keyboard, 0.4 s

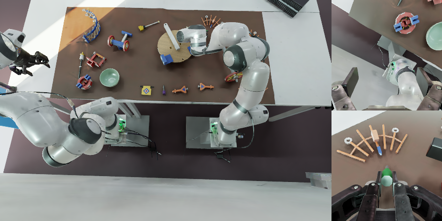R 302 1104 910, 61 55 57, 68 0 -73, 18. L -627 776 408, 1 100 2, 88 -1 48, 88. Camera 1142, 0 97 25, 100 0 0

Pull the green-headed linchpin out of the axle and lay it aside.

R> f1 x18
